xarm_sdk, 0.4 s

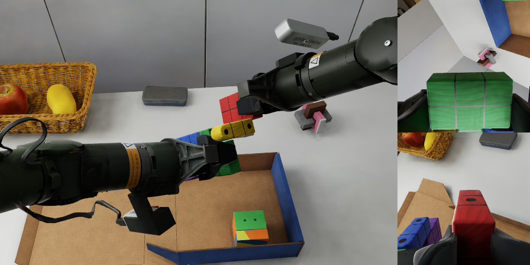R 326 -58 258, 41 59 -69, 42 -80 -43, 23. L 235 5 228, 38 -81 -44, 41 58 -70, 71. Camera -85 41 652, 66 -3 -75, -5 -100 0
right.set_servo_cartesian([325.7, -57.6, 258.3, -148.3, -35.3, 8.1])
right.set_gripper_position(195)
left.set_servo_cartesian([234.5, 4.9, 228.3, -122.1, 33.7, -174.1])
left.set_gripper_position(604)

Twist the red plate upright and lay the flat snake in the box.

right.set_servo_cartesian([322.0, -52.3, 265.6, -159.5, -40.9, 25.6])
right.set_gripper_position(76)
left.set_servo_cartesian([234.4, -0.3, 230.3, -120.9, 31.8, -173.1])
left.set_gripper_position(465)
